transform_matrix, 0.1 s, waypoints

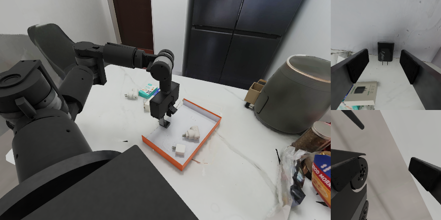R 259 -404 -429, 23 3 -97, 6 -100 -2, 86. L 439 433 51, -1 0 -100, -96 -29 1, 55. Base. Head 50 46. Camera 123 60 607, 45 53 -72, 76 -65 0
right matrix: 0.971 0.060 0.231 0.259 0.054 -0.998 0.031 -0.404 0.232 -0.017 -0.973 -0.429; gripper: 0.086
left matrix: 0.293 -0.956 -0.007 0.439 -0.956 -0.293 -0.003 0.433 0.001 0.007 -1.000 0.051; gripper: 0.055
base: 0.000 0.000 0.000
head: 0.872 0.802

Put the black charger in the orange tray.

right matrix: 0.971 0.065 0.230 0.259 0.060 -0.998 0.027 -0.404 0.231 -0.012 -0.973 -0.429
left matrix: 0.293 -0.956 -0.007 0.437 -0.956 -0.293 -0.003 0.432 0.001 0.007 -1.000 0.037; gripper: 0.056
head: 0.869 0.802
